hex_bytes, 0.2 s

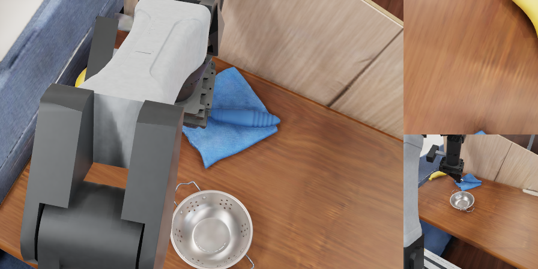R -9 749 438, -20 96 19, 12 -16 98, 32. Camera 779, 0 88 48, 100 0 0

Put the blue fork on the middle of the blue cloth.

86279A68E80F800804643
